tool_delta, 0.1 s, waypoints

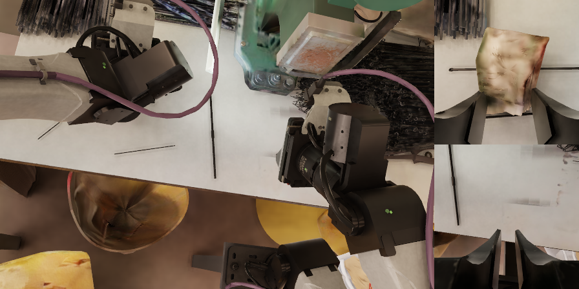R 269 595 156, -2 80 60, 100 -1 5, 17. L -5 656 310, 1 66 75, 100 2 -2, 52. Camera 703, 23 94 26, 97 -24 0

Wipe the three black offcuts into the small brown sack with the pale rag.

R499501500500500499501 L501501500501501499460
